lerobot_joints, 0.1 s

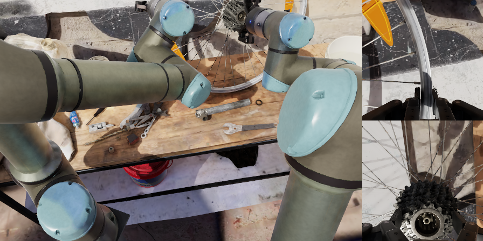R joints 102 -61 96 -187 -68 -89, 725 87 285, 72 53 -45, -48 -9 -87, 76. L joints 60 -87 120 -163 -35 -30, 629 349 326, 72 54 -44, -49 84 22, 18. Camera -97 1 841, 54 19 -82, 33 -94 0
{"right_j1.pos": 101.9, "right_j2.pos": -61.1, "right_j3.pos": 96.3, "right_j4.pos": -187.0, "right_j5.pos": -68.0, "right_j6.pos": -88.8, "right_grip.pos": 87, "left_j1.pos": 60.1, "left_j2.pos": -86.8, "left_j3.pos": 120.5, "left_j4.pos": -163.5, "left_j5.pos": -34.9, "left_j6.pos": -30.4, "left_grip.pos": 21}

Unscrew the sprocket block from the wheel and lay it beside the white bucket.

{"right_j1.pos": 101.9, "right_j2.pos": -61.4, "right_j3.pos": 96.5, "right_j4.pos": -187.2, "right_j5.pos": -68.4, "right_j6.pos": -88.9, "right_grip.pos": 41, "left_j1.pos": 60.1, "left_j2.pos": -86.8, "left_j3.pos": 120.5, "left_j4.pos": -163.5, "left_j5.pos": -34.9, "left_j6.pos": -30.4, "left_grip.pos": 0}
